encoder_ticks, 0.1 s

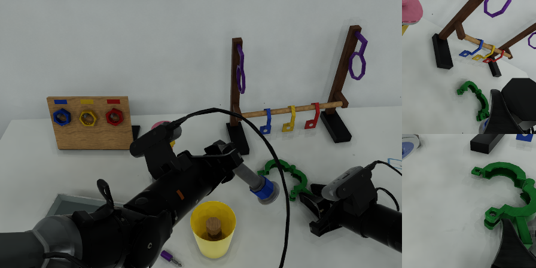R joints 6 125 -33 -32 -61 1, 386 -164 18, 74 51 -44, 57 -82 -1, 26. L joints -43 96 -44 -21 -30 -33, 360 13 174, 79 -51 -35, -16 -72 67, 33. Camera 10 33 579, 70 2 -71, -1 -100 -4
2113,3471,1677,1690,1350,2058,26,1558,3142,1551,1814,1710,1669,33

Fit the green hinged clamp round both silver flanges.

2120,3470,1676,1700,1357,2057,19,1558,3142,1551,1814,1710,1669,0
